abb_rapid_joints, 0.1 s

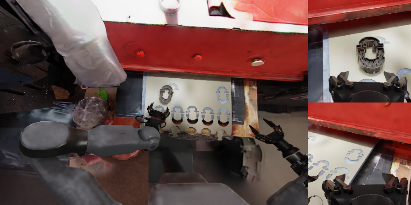R joints 84 -74 -86 116 5 -29 -79, 305 -445 157, 77 32 -55, 39 -92 1, 89. L joints -32 -48 106 -126 -108 -10 -55, 421 89 88, 64 -21 -73, -32 -95 0, 89. Camera 311 128 886, 16 0 -99, -1 -100 0
T_ROB_R: MoveAbsJ [84.3,-74.2,-86.2,116.5,4.6,-28.7,-78.5], vmax, fine, tool0;
T_ROB_R: g_MoveTo 89.4;
T_ROB_L: MoveAbsJ [-32.3,-47.5,105.7,-125.9,-107.6,-10.1,-55.0], vmax, fine, tool0;
T_ROB_L: g_MoveTo 88.7;

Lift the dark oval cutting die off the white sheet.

T_ROB_L: MoveAbsJ [-31.5,-49.7,104.1,-124.3,-108.7,-10.8,-55.7], vmax, fine, tool0;
T_ROB_L: g_MoveTo 89.3;
